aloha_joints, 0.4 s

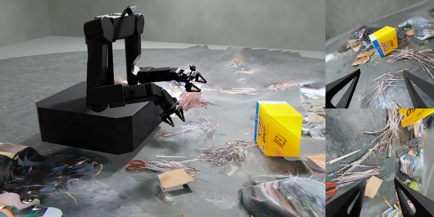R joints -16 33 29 -97 9 48 46, 429 -205 236, 55 13 -83, 84 -8 54, 65. L joints -4 -11 -4 106 -6 -3 -32, 443 224 310, 93 -1 -36, -12 -95 -29, 99. Camera 901 -1732 893, -32 88 -34, 94 34 0
[-0.072, -0.189, -0.073, 1.845, -0.103, -0.054, -0.561, 0.99, -0.287, 0.569, 0.509, -1.700, 0.155, 0.844, 0.807, 0.65]

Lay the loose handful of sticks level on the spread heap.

[-0.072, -0.189, -0.073, 1.845, -0.103, -0.054, -0.561, 0.99, -0.395, 0.596, 0.683, -1.638, 0.286, 0.992, 0.692, 0.60]
